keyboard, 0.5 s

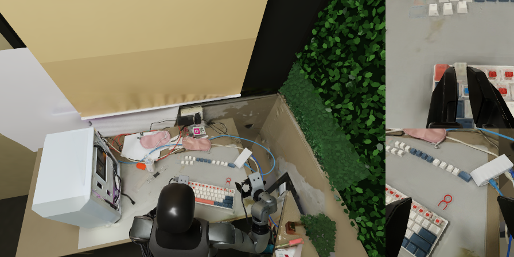R 245 950 308, -31 60 74, 93 5 35, 82. L -33 1097 345, 15 65 75, 98 0 -20, 12. Camera 1145, 0 85 52, 100 -1 0

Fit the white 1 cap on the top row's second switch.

L> x12
